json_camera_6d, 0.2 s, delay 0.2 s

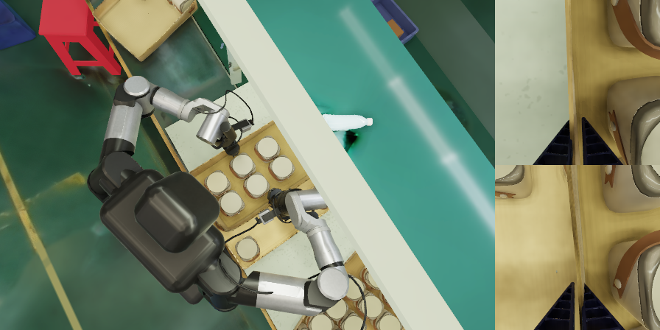R 89 155 1253, -36 21 91, -52 -86 -1, 9. L -60 -65 1301, 21 22 95, 53 79 -30, 11. Camera 1404, 0 -18 -98
{"right": {"position": [0.089, 0.155, 1.253], "rotation": [-0.774, 0.475, -0.418, -0.518, -0.855, -0.014], "gripper": 0.009}, "left": {"position": [-0.060, -0.065, 1.301], "rotation": [0.818, -0.573, -0.055, 0.534, 0.791, -0.299], "gripper": 0.011}}

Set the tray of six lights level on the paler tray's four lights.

{"right": {"position": [0.117, 0.214, 1.242], "rotation": [-0.767, 0.480, -0.425, -0.528, -0.849, -0.007], "gripper": 0.000}, "left": {"position": [-0.031, -0.008, 1.285], "rotation": [0.813, -0.578, -0.067, 0.536, 0.789, -0.301], "gripper": 0.000}}
